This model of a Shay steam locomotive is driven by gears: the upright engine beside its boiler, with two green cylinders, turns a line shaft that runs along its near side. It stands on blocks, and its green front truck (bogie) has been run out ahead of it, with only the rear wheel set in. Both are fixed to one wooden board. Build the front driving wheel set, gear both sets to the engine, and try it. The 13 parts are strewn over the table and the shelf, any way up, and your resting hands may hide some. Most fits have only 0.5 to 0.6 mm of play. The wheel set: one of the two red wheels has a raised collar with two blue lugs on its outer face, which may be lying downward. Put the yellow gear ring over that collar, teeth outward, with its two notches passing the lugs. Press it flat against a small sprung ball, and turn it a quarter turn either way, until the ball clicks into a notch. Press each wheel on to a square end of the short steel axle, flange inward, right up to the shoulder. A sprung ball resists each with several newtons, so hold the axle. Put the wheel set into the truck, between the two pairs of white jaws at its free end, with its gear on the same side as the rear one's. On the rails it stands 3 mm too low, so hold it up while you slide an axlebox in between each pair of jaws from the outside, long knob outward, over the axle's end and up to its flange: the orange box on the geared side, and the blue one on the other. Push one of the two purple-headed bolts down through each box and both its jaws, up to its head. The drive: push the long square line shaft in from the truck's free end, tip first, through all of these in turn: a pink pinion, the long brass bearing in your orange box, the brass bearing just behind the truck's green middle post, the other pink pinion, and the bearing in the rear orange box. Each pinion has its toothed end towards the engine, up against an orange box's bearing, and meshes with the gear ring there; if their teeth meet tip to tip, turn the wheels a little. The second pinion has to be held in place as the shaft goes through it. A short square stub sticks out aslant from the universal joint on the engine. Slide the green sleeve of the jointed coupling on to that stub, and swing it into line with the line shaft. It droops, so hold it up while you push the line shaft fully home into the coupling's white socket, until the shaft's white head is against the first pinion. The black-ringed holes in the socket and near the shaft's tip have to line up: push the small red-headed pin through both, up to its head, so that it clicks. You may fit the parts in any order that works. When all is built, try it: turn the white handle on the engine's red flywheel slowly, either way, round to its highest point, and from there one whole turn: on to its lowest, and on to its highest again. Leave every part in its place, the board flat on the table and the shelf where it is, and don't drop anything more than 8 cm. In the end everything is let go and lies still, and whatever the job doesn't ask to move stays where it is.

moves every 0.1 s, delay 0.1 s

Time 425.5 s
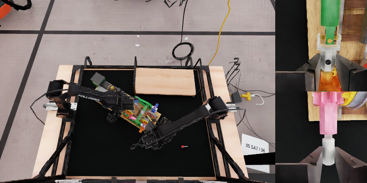C566 R526751296494598521553485584015 L472751330506599515554484583017

R496500503 L501500499
R497500502 L501500499
hold
hold
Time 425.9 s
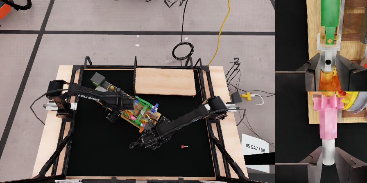C566 R525751296494598521553486584015 L472751330506599515554484583017

hold
hold
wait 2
L500500500500500500514
L498500501500500499509
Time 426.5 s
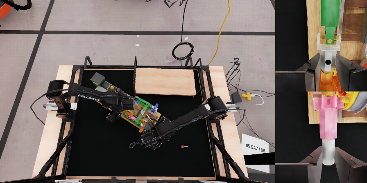C566 R525751296494598520553486584015 L472751330506599515554484583019

R499500500 L499500501500500499506
R499499501 L498500501
hold
hold
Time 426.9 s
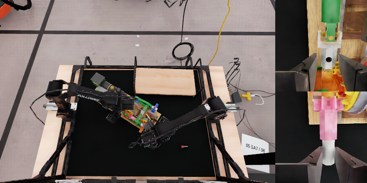C566 R525751296494598520553486584015 L473751329508599514554484583026

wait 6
R500500500500500500514
R500500500500500500511 L501500499
R500500500500500500509 L501500500
R502501499
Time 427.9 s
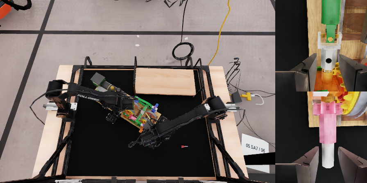C566 R524751297493598521553486584025 L473751330507599515553484583026

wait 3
R502495498 L500496500
R503489496 L499492499
R503485495499499500500 L499489499
R503485496 L499489498
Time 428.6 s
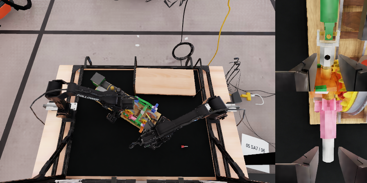C566 R525748296494598520552486584025 L473749330507599515554484583026

R502488497 L500491498
R507493496500498500500 L500493498
R511496495499496500500 L500493499
R513497494499495500500 L500493499
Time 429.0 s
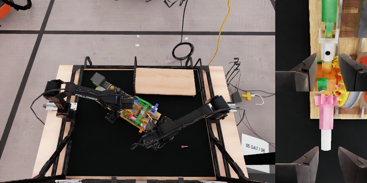C566 R528744294494598520550486586025 L472746329507599515554484583026

R513497495499495500500 L500492499
R513497494498495500500 L499493499
R514496494498495500500 L499493499
R513497494498496500500 L500493499
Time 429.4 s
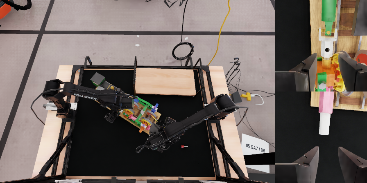C566 R534743292493598517544488589025 L472743329507599515554484583026

R513499494499495500500 L500495499
R513500494499495500500 L500498499
R514501495499495500500
R514501495498495500500
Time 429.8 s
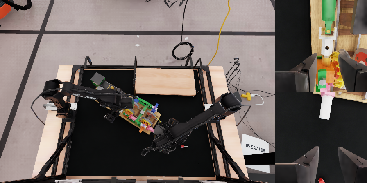C566 R539743290492599515538489592025 L472742328507599515554484583026

R514501495498495500500
R514501495498495499500
R513501494499495499500
R511501496499496500500
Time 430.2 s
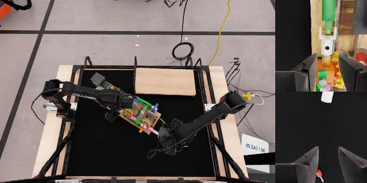C566 R544743288492599512532491594025 L472742328507599515554484583026

R512501496499496500500
R513501495498496500500
R514502495498495500500
R513501495498495500500
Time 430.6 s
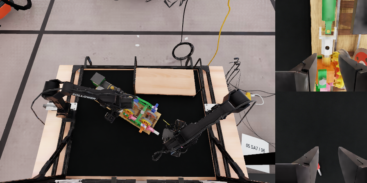C566 R550744286491599509525493596025 L472742328507599515554484583026

R514501495499495500500
R514501495499495500500
R514501495499495499500
R512501496499496499500
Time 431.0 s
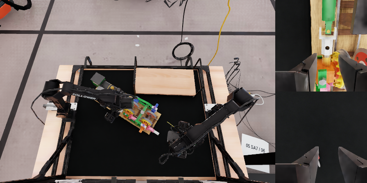C566 R555744284491599508518494598025 L472742328507599515554484583026

R512501495498496500500
R513501496498495500500
R514502495499495500500
R513502494499495500500
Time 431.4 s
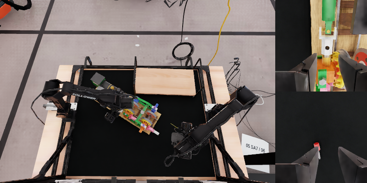C566 R560745282491599505512496599025 L472742328507599515554484583026

R512502495499495500500
R511501496498496499500
R511501496498497499500
R510501496499497500500
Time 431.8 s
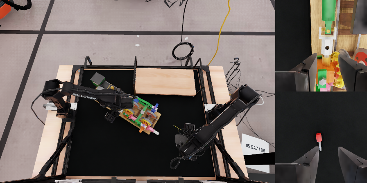C566 R565745280492600502506498600025 L472742328507599515554484583026

R508501497499497500500
R505500498
R504502498499498500500
R504504498
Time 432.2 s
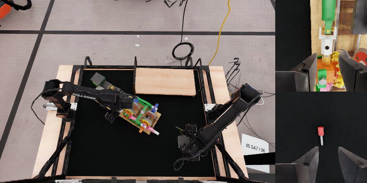C566 R568746280492600502503499600025 L472742328507599515554484583026

R504505499
R503504498499499500500
R502503498
R502503498500498501500
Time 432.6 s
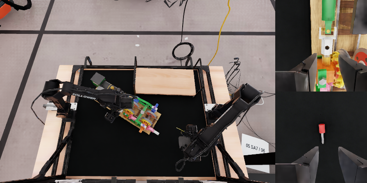C566 R569747279492600501502499600025 L472742328507599515554484583026

R502503499
R503503499
R502503499499499500500
R502503498
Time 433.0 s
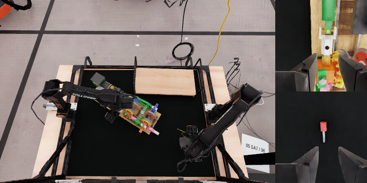C566 R570749279492600501500499600025 L472742328507599515554484583026

R503504498
R503504498499499500500
R503504499
R502503499500499500500
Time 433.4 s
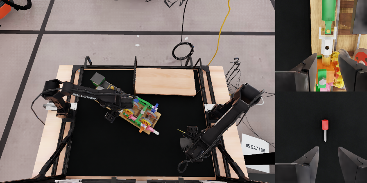C566 R571750278492600500498500600025 L472742328507599515554484583026

hold
hold
hold
hold
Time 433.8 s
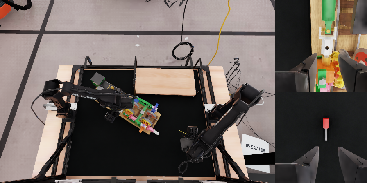C566 R572751278492600500497500600025 L472742328507599515554484583026

hold
R499506500
R499512499499499500500
R498515500
R499511500
R499512501
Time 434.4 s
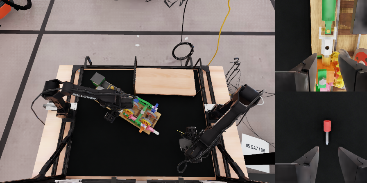C566 R571755278491600499497501600025 L472742328507599515554484583026

R499513501
R499515500499500499500
R500511500
R499511500
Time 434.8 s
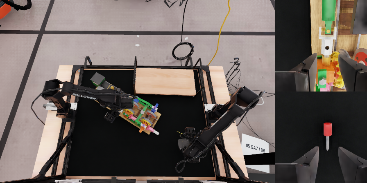C566 R570760277492600497497502600025 L472742328507599515554484583026

R499511500
R499509500
R500505501
hold
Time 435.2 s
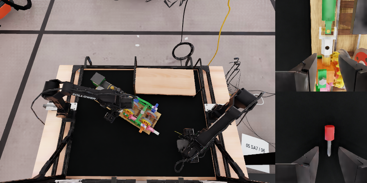C566 R570763277492600497497503600025 L472742328507599515554484583026

R500501501501500500475
R501500501501500500475
R501500500500500500487
hold
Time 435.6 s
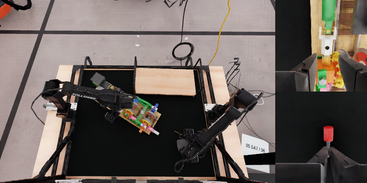C566 R570763277492600498497502600003 L472742328507599515554484583026

hold
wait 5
R500494500
R500488500
R499485499
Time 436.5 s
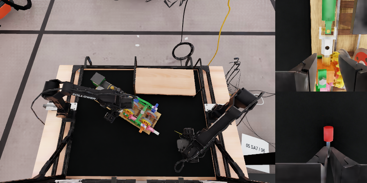C566 R570762278492600498497502600003 L472742328507599515554484583026

R499489499
R498489500
R499486500
R499484499
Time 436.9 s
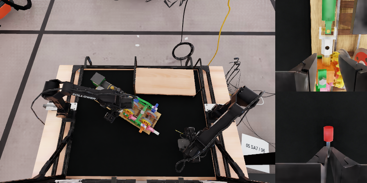C566 R570757278492600498497502600003 L472742328507599515554484583026

R499489499
R499495499
hold
hold
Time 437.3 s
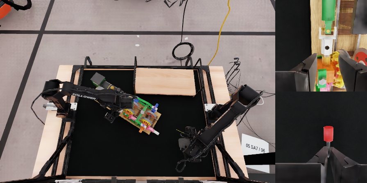C566 R570754278492600498497502600003 L472742328507599515554484583026

hold
R494497501500500503498 L503496496500501497500
R489494502501500505498 L506493493500502495500
R486493504501501506498 L507491490500503493500
R486493503500501506498 L507491490500503493500
R486493504500500505498 L507491490500502493500
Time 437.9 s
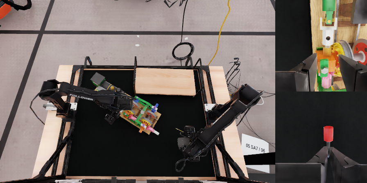C566 R566752279486599499498501600003 L474739325516598514555479581026

R490495503501500504498 L504494493500501496500
R489495503501500504498 L504495494500501497500
R488494503501501505498 L506493493500502495500
R485493503500501506498 L506493492500502494500
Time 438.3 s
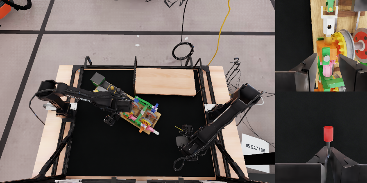C566 R562750280481598500498500600003 L476737322521597514555477580026

R486493504500501506498 L506493491500502495500
R486493504501500506498 L506493492501502495500
R486493504501500506498 L507493492501502494500
R485492503501500506498 L507493492500501494500
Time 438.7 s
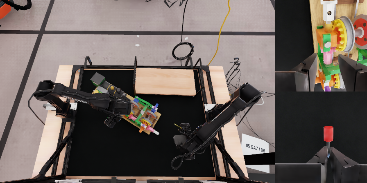C566 R556748281473596501498499600003 L479734319530594514556471578026

R490495503500500504498 L504495494500501497500
R490495503500501504498 L505495494500501497500
R488494503500501505498 L507495493500502495500
R486492504501501506498 L508495492500502495500
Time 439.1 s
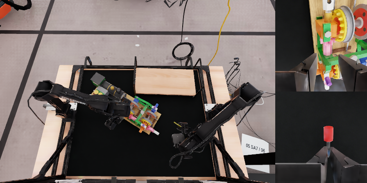C566 R553746282468595501499499600003 L481732316535593513555469577026

R486493504501500506498 L508494492500502494500
R486493504501500506498 L508493491500502494500
R486493504501500506498 L508494491500502494500
R486493504501501506498 L508494491500501495500
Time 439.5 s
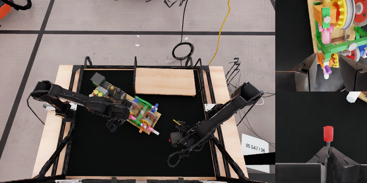C566 R547743284460591502499497600003 L485729312543589511555464575026

R490495502500501504498 L505496494500501497500
R490494503500500504498 L506496494500501497500
R488494504500500505498 L508496493501502495500
R486493504501501506498 L510495491501502494500
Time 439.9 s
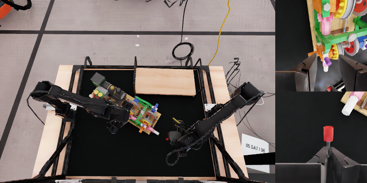C566 R543741285455589502500497600003 L487728310547587511554461575026

R486493504501501506498 L509495491500502495500
R486492504501501506498 L509494491500502495500
R485492504501500506498 L509495491500502495500
R485492504501500506498 L509495491500502494500
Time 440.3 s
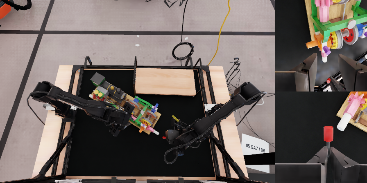C566 R537738287447585504501496600003 L491725306555583510553457573026

R490495502500500504498 L506497494500501496500
R492496502500501503498 L507498495500501497500
R491496503500501503498 L509497492500502496500
R489495504501500504498 L511495490501502494500
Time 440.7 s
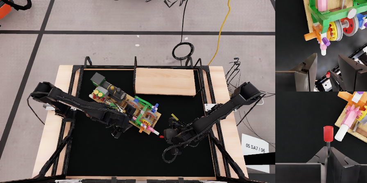C566 R534737287443582504501496600003 L494724303559580508552454572026

R489494503501500505498 L511495490501502494500
R489494503501501505498 L511496490500502494500
R490495503500501504498 L511497490500502495500
R490495503500500504498 L510496491500502495500
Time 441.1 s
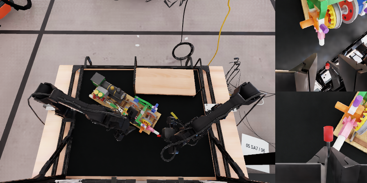C566 R529734289438578505502495600003 L499723299567574507550449570026

R494497502 L511497492500502495500
R498499501 L511498491500502495500
L512499491501502495500
L511498491501502495500
